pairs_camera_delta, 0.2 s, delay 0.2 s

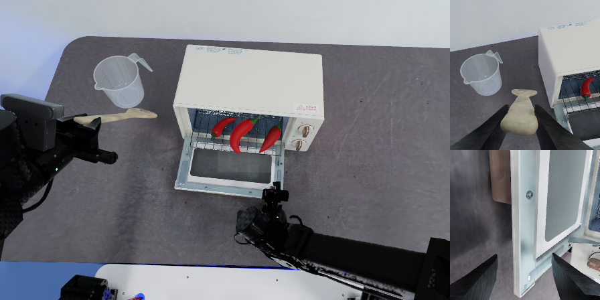R 123 122 750, 8 -41 91, 5 -91 -41, 47. L -231 -48 490, 19 -54 82, 96 26 -5, 24. Camera 774, -1 -43 -90

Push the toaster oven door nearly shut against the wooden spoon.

R: position x=+0 y=+0 z=+0 grip=+1 | L: position x=+71 y=+60 z=-19 rotation rx=+0.1 ry=+10.8 rz=+12.5 grip=-24
